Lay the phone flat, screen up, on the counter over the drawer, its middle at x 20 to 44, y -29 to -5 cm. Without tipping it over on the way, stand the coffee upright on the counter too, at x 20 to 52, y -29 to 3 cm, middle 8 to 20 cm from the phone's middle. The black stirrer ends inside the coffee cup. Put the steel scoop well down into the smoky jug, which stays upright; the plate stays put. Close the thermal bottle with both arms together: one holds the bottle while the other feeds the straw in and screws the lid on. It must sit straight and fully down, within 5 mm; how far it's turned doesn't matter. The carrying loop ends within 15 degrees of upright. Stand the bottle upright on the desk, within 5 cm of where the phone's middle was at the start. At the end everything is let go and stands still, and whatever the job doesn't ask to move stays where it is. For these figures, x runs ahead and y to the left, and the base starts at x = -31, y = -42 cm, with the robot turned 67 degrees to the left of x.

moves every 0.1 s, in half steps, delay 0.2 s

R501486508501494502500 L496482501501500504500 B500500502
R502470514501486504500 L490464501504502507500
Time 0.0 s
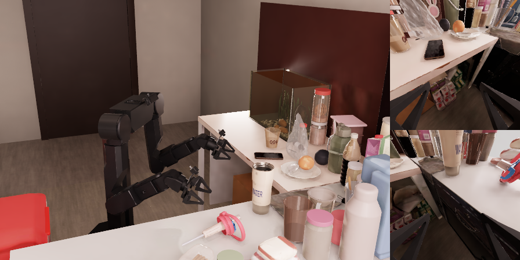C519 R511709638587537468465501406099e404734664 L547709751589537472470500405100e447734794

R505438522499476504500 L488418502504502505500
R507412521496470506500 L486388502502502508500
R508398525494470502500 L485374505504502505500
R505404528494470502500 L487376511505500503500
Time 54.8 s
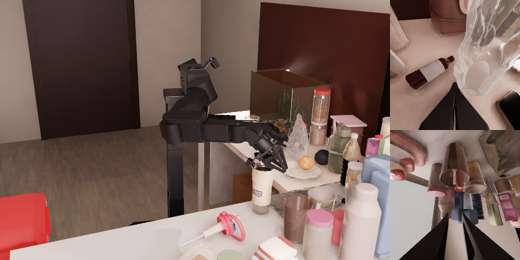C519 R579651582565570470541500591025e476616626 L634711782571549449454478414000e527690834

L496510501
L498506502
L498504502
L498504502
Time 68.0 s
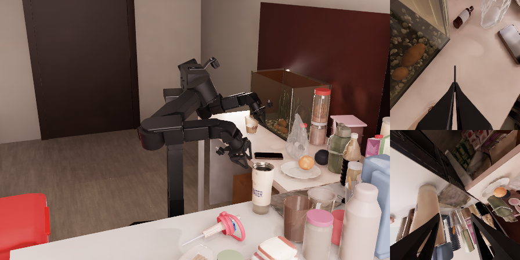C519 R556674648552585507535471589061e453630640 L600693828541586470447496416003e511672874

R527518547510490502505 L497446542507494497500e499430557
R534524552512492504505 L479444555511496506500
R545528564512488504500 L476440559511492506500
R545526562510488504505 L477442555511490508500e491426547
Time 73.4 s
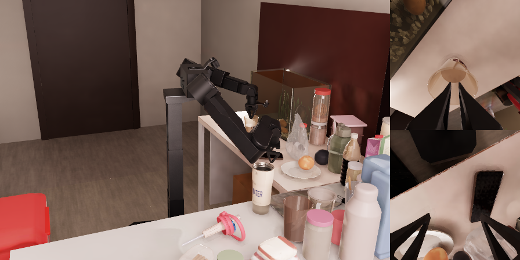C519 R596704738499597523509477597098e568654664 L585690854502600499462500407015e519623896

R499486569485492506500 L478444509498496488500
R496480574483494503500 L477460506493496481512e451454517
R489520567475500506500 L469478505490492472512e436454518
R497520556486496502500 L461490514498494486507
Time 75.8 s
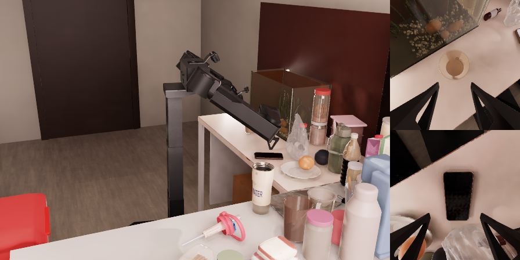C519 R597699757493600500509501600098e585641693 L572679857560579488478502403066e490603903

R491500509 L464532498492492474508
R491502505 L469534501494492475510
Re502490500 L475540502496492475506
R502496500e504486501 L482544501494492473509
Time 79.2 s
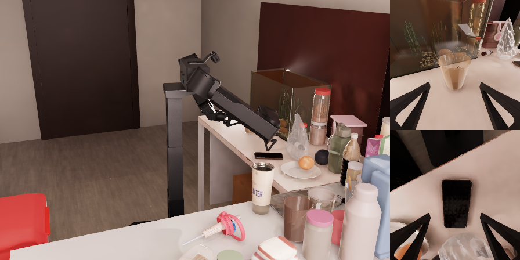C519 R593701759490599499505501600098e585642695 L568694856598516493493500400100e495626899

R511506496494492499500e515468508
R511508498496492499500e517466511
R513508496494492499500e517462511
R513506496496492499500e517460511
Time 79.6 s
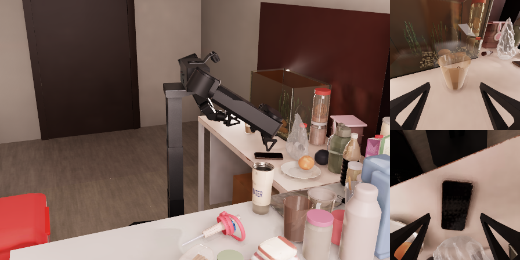C519 R593702759489599497498502600098e588637696 L568694856598516493493500400100e495626899

R512506498e517458511
R513504494496498497500e515458510
R513502496498498498500e514458512
R511502498e514456512
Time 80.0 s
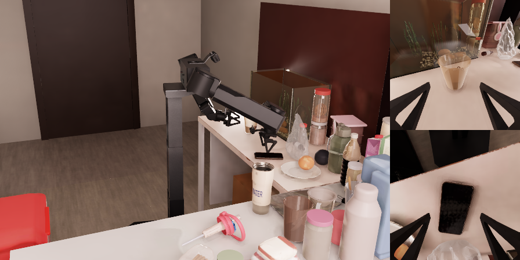C519 R592704759488599496492503600098e590630698 L568694856598516493493500400100e495626899

R513502496498502498500e512456512
R513500496500506498500e513456510
R515496494501508496500e511456508
R517494493499510494500e509458507
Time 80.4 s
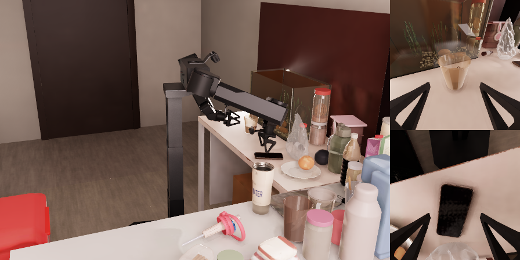C519 R591705760486599497491501600098e593623700 L568694856598516493493500400100e495626899

R517494493499512496500e507460507
R519494493499512496500e507462509
R519492493499512494500e505464509
R521490493499512494500e505466507
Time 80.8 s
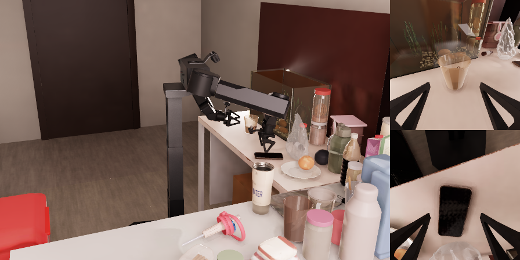C519 R590704760487599499497500600098e594616701 L568694856598516493493500400100e495626899

R519490493499514496500e503470507
R521494493497514495500e503474507
R521494493497510495500e503478507
R519494497499508496500e501482504
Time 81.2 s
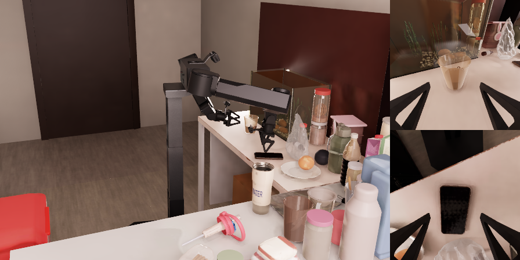C519 R591703759489599500504500600098e595611702 L568694856598516493493500400100e495626899

R517494497499506496500e502486502
R517496497499504496500e500490500
R515498496
R514496498
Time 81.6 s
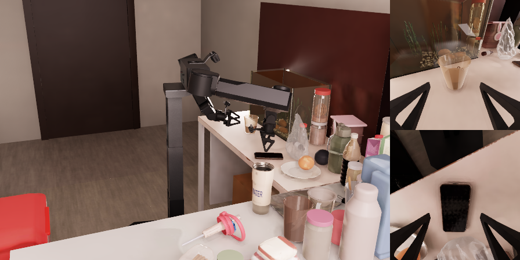C519 R591702759490599500507501600098e595609703 L568694856598516493493500400100e495626899

R514498498
R511496498
R506498499
hold
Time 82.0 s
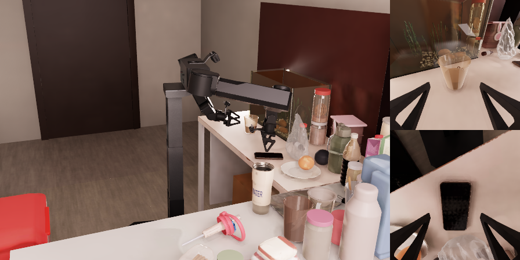C519 R593702759491600500508501600098e595608703 L568694856598516493493500400100e495626899

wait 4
R502512500 L514500500
R502524500 L526502500
R500542498 L551504498
R496552497500502502500 L570504493
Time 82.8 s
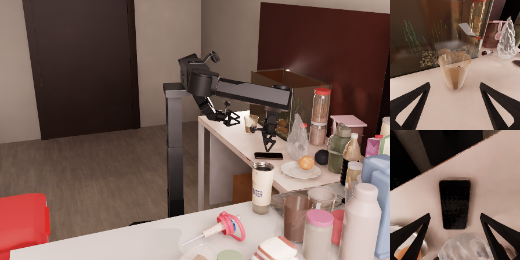C519 R594703759492600500508500600098e595609703 L568695856598517493493501400100e496627899

R487560494 L570504491
R485552494 L563498498
R488538496 L554496503
R490524498 L538492502
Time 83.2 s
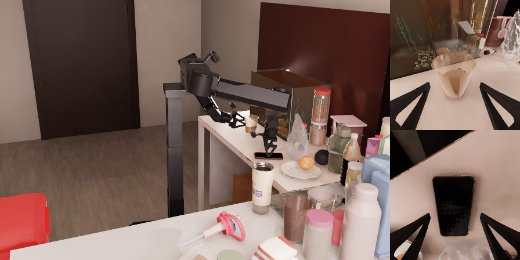C519 R596710759493600501509500600098e595612705 L577698855598518492492500400100e500630898

R488516496 L533492499
R488512496 L533494497
R488512496 L537492496
R488512496 L535490495
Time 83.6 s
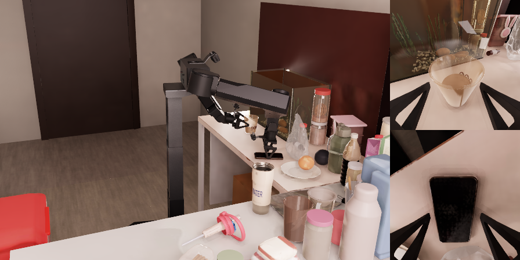C519 R596713759493600501509500600098e595614706 L582699856598518493493501400100e502632897

R490508498 L531490497
R496504497 L531490499
L531490497
L529490498
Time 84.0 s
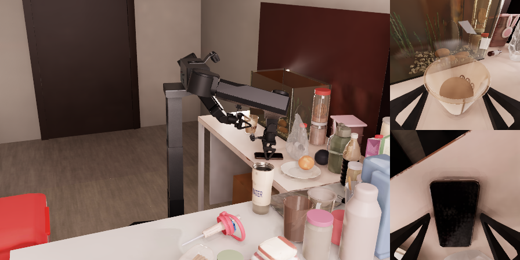C519 R594714759492600500509500600098e595616706 L585700856598518493492501400100e504633896

L523488496
L519488497
R500498500500500500495 L517488497499500496495
R500498500500500500495 L517488497499500496495
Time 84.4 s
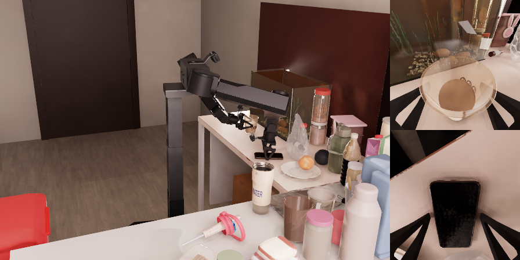C519 R594714759492600500509500600098e595616706 L587700856598518493493501400100e505634895

R500498500500500500492 L517488497499498496492
R500498500500500500492 L515488496499498496492
R500498500500500500492 L511490494498500498492
R500498500500500500492 L504494499500500500492
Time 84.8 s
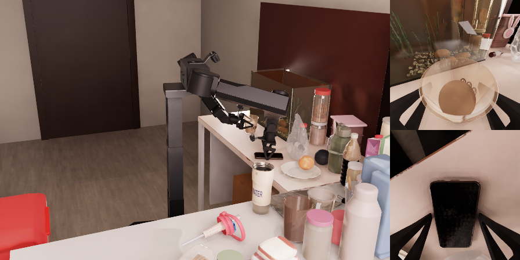C519 R594714759492600500509500600088e595616706 L588700855598517493493501400090e505634895

R500498500500500500492 L502494500500500500492
R500498500500500500492 L502496498500500498492
R500498500500500500492 L502496500500500498492
R500498500500500500492 L500498500500500500495
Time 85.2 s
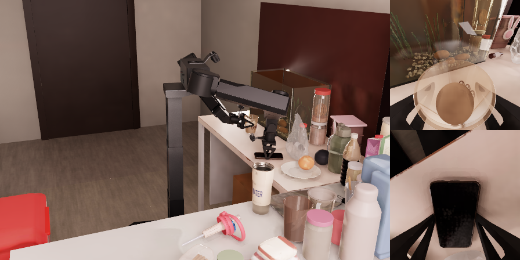C519 R594714759492600500509500600075e595616706 L589699855598517493493500400080e506634895

R500498500500500500495 L500496500500500500495
R500498500500500500495 L500496498500500500506
R500498500500500500506
hold
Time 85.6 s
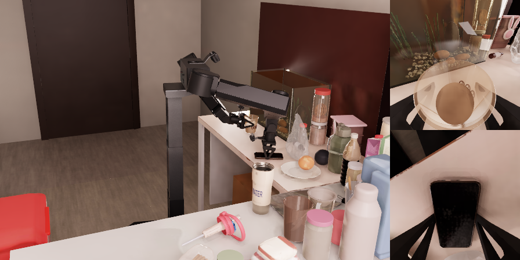C519 R594714759492600500509500600075e595616706 L589699855598517493493500400080e506634895

hold
hold
L500498502500500500514
L500498500500500500512
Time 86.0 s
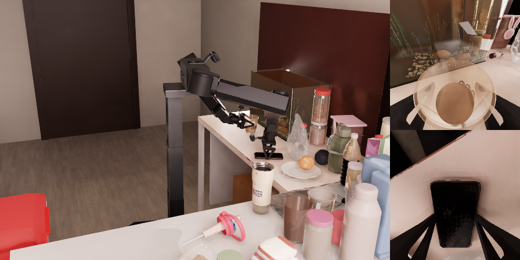C519 R594714759492600500509500600075e595616706 L589699855598517493493501400080e506634895

L500500500500500500507
hold
hold
hold
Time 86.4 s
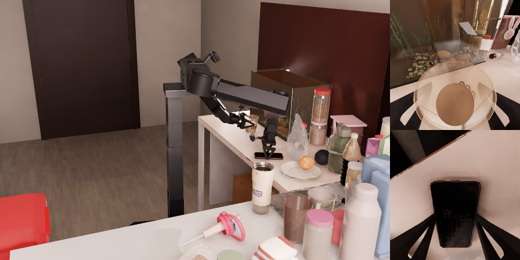C519 R594714759492600500509500600075e595616706 L590699855598517494493501400091e506634895

L504502501
L510502500
L514500498
L514502498
L508502499
L504502501
L502502500500500500495
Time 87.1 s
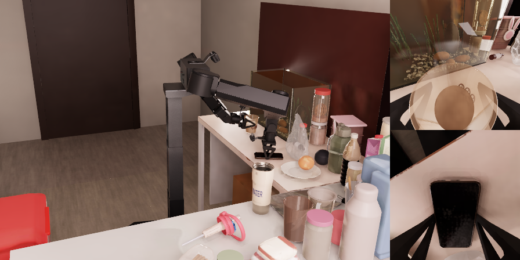C519 R594714759492600500509500600075e595616706 L591698855598517493493500400091e507635895

L504502501500500500495
L504502501500500500492
L502502500500500500492
L502500500500500500492
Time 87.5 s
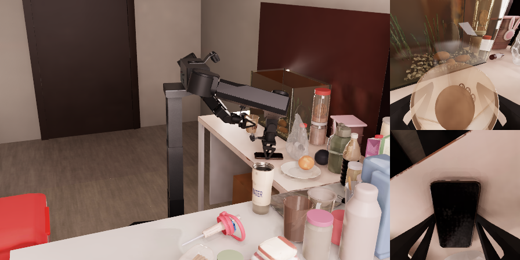C519 R594714759492600500509500600075e595616706 L592699855598517493493500400085e507635895

L500500500500500500492
L500500500500500500495
L500500500500500500495
L500500500500500500506
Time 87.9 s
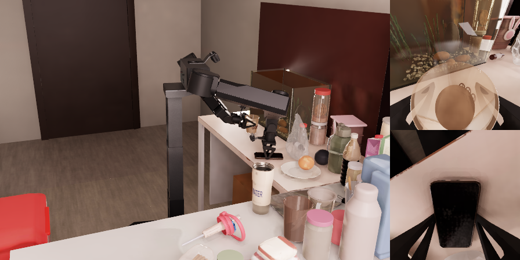C519 R594714759492600500509500600075e595616706 L592699855598517493493500400081e507635895

hold
hold
hold
R500488500 L500488500
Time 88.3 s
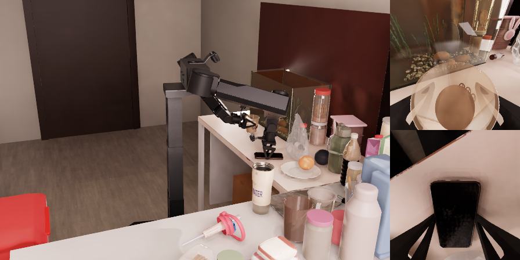C519 R594714759492600500509500600075e595616706 L592699855598516493493500400081e507635895

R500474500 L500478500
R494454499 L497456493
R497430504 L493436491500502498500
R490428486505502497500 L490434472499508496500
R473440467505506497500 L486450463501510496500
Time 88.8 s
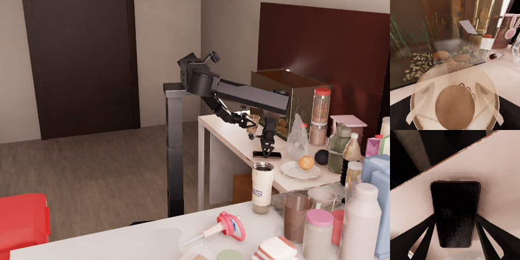C519 R592711758490599498509502600075e595614704 L592697853598519493493500400081e507634895

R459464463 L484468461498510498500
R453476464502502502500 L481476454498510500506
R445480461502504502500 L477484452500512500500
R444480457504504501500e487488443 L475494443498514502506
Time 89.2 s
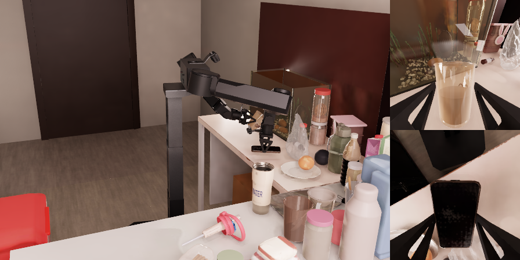C519 R588702752492600499513502599075e594610694 L591689847598516489489500401076e506632896

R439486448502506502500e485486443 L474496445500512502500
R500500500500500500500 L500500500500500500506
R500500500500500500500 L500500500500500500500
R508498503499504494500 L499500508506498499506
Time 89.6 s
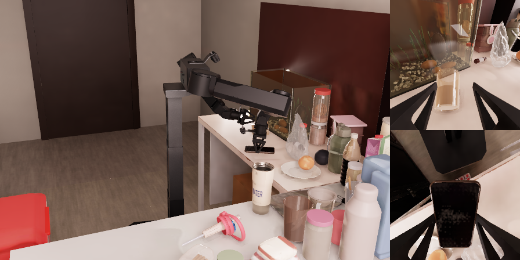C519 R579700744490600500517501598075e592610686 L589688840597516483483501402071e507632896

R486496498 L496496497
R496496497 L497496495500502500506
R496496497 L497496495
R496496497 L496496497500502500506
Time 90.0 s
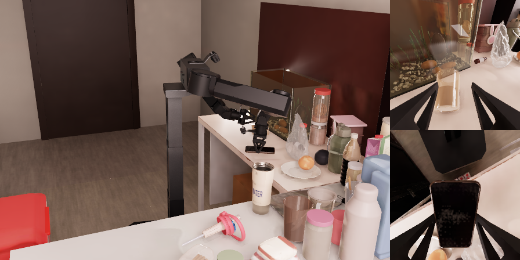C519 R580700745492600500518501598075e592610686 L589688841597516484484502401066e507633895

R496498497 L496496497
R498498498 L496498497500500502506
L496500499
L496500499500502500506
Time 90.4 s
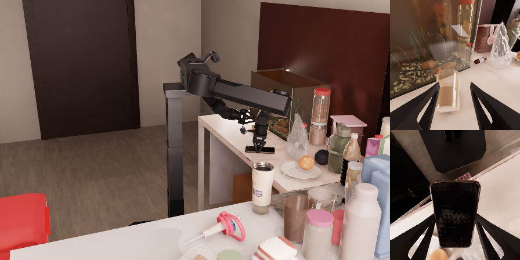C519 R580700745493600500518501598075e592610686 L589688841597516484484503401061e508633895

L496498499
L498498502500500500506
hold
L498498500500500500506
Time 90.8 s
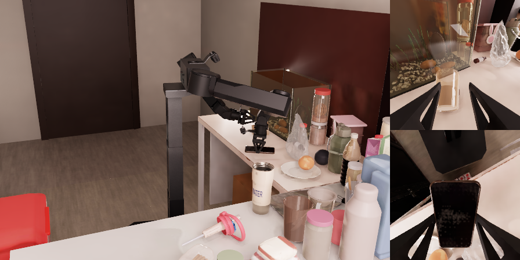C519 R579699744492600500518501598075e592610686 L589689840597516484483502402055e508633895

hold
L500500500500500500506
hold
L500500502500500500506
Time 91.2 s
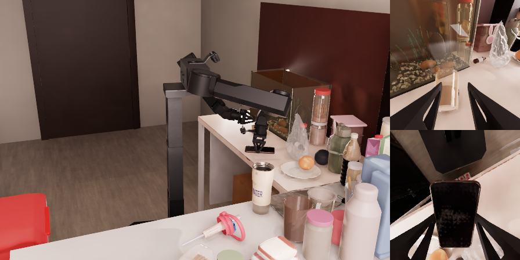C519 R580699745493600500518501598075e592610686 L589688840597516483483502402050e508633895

hold
L500500502500498500506
hold
L500500500500500502506
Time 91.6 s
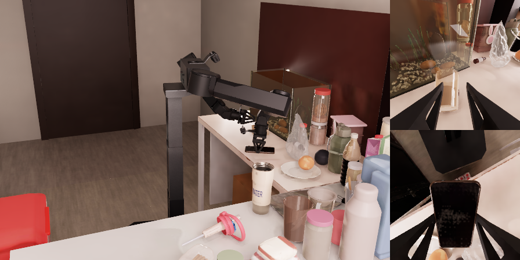C519 R580699745493600500518501598075e592610686 L589688840597516483483502402045e508633895

hold
L500498500500500500506
hold
L500498500500500500506
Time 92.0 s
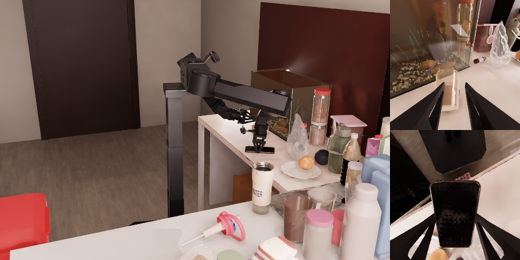C519 R580699745493600500518501598075e592610686 L589688840597516484483502401040e508633895

hold
L500498500500500500506
hold
L500498498500500500506
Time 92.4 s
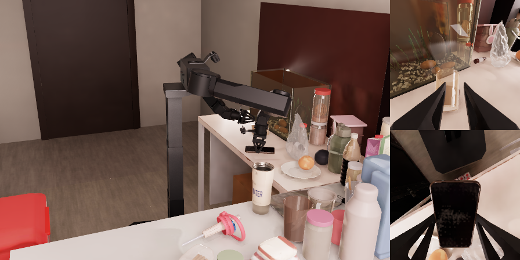C519 R580699745493600500518501598075e592610686 L589688840597516484483502401035e508633895

hold
L500498500500500500506
hold
L500500500500500500506
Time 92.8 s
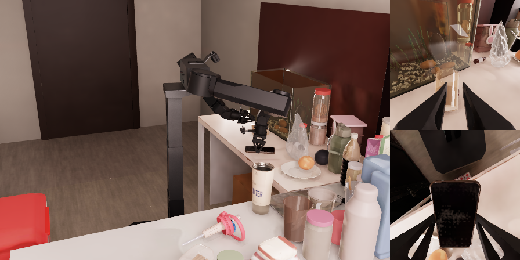C519 R580699745493600500518501598075e592610686 L589688840597516484483502401029e508633895

hold
L500500500500500500506
hold
L500500500500500500506
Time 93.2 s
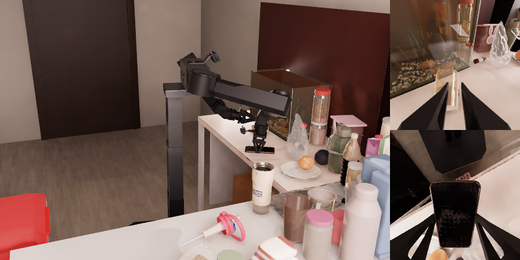C519 R580699745493600500518501598075e592610686 L589688840597516483483502401024e508633895

hold
L500500502500500500506
hold
L500500502500500500506
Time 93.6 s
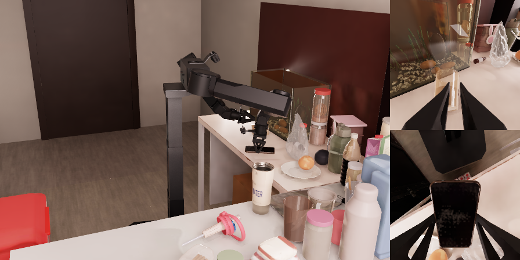C519 R580699745493600500518501598075e592610686 L589688840597516483483502401019e508633895

hold
L500500500500500500506
hold
L500500500500500500506
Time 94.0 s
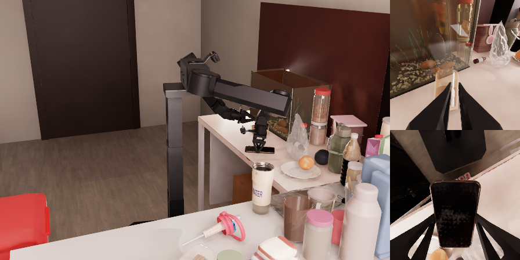C519 R580699745493600500518501598075e592610686 L589688840597516483483502402014e508633895

hold
L500498500500500500506
hold
L500498500500500500506
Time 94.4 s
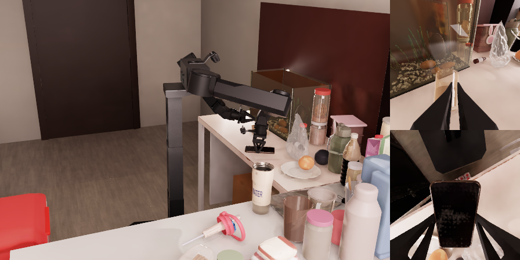C519 R580699745493600500518501598075e592610686 L589688840597516483483502402009e508633895

hold
L500498500500500500506
hold
L500500500500500500506
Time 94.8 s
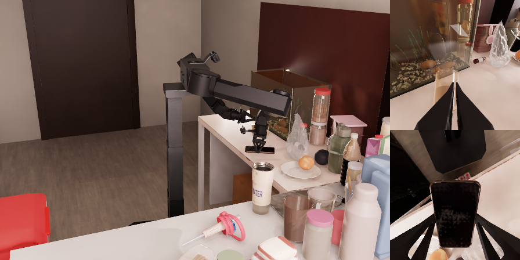C519 R580699745493600500518501598075e592610686 L589688840597516483483502402004e508633895

hold
L500498500500500500506
hold
hold
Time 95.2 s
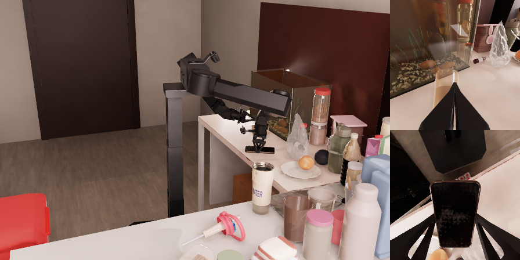C519 R580699745493600500518501598075e592610685 L589688840597516483483502402000e508632895

hold
R489494490 L502500502501500506514
R480492483 L504500503502500512510
R463488466502504502500 L507490505503502519527
R452486458502504502500 L507486509502504525521
R443484449499504504500 L504484515504504525533
R443486450499504504500 L506488515506502527522
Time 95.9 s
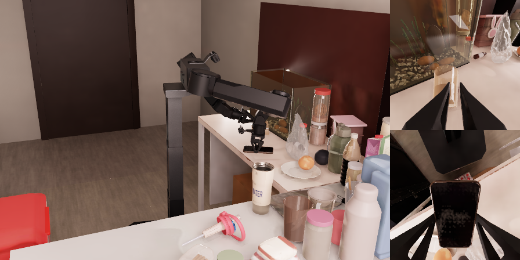C519 R576698740494600501520500598075e590609681 L590690840594528482481501402025e508630896

R445486453 L505492509504502529528
R445486453499502504500 L507492507504500527518
R460490471 L505492509504500515510
R468492475499502504500 L503494505502498512512
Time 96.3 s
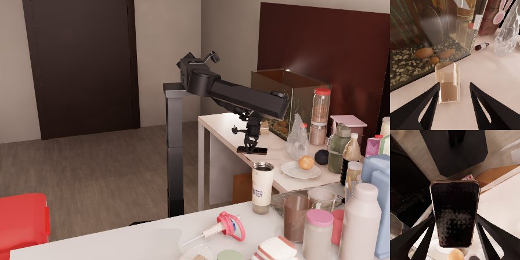C519 R566695731493600502524500597075e586608670 L591690842585549482480500402063e509624898

R470492475 L501504508503496519511
R467492468500502502500 L506498503503498517506
R473494478 L506496499502500511500
R483496489 L508502499501498516508
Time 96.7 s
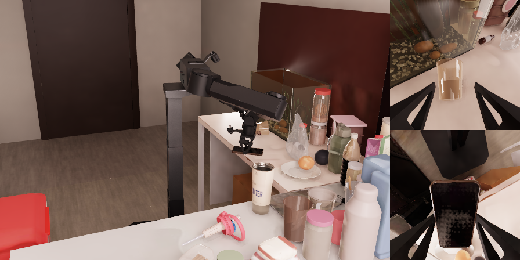C519 R561693726492600502526500597075e582607665 L591691844578560485482499402078e511622898

R490500496 L508512501504494529508
R494500497 L519504497504494525512
R494500497 L519504493502496523508
R494500497 L514508498503496519500
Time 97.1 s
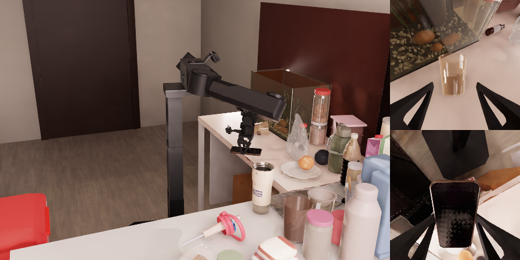C519 R559692724492600503526499597075e581607662 L591692845568573489485499401087e513620898

R494502497 L514508502503496519508e524508490
L514512500504496523508e528508488
L520504499504496515500
L521494495
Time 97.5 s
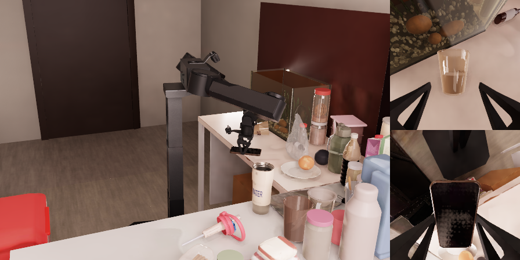C519 R558692724492600502526500597075e581607662 L591696846553585493488500401098e518620896

L514494498
L508496499
L509496497
L507496497
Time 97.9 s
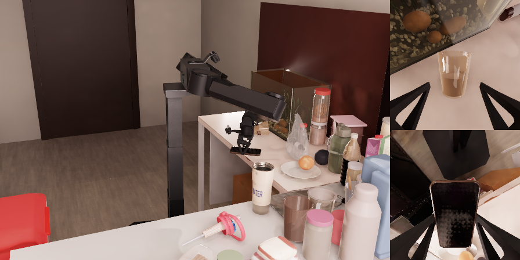C519 R558692724491600502526500597075e581607662 L593696846549587495489500401100e521621895

L507496497
L505498497
hold
hold
